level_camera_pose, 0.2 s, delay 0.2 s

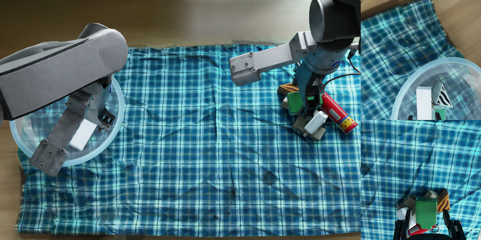R 183 799 332, 0 100 -3, -7 3 100, 56. L -218 818 296, -25 97 1, -87 -23 43, 40. Camera 865, -5 94 34, 100 5 0
R546700333500600497493503600056 L446704324475597501413477543040

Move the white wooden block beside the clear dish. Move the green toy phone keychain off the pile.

R546705333500600497494503600030 L443709324473596501413476544016
